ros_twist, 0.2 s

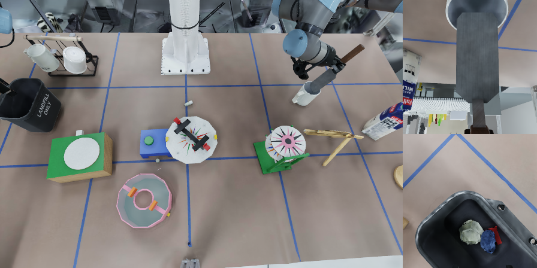R 368 -652 216, 0 0 -100, -72 -70 0, 55. L 301 622 251, -13 89 -44, -99 -15 0, 21. Camera 852 -1 823, -41 6 -91, 6 100 4

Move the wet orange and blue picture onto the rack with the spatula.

right_twist: {linear: {x: 0.000, y: 0.000, z: 0.000}, angular: {x: 0.00, y: 0.00, z: 0.00}}
right_gripper: {position: 0.056}
left_twist: {linear: {x: -0.001, y: -0.007, z: -0.055}, angular: {x: -0.02, y: 0.00, z: 0.02}}
left_gripper: {position: 0.000}
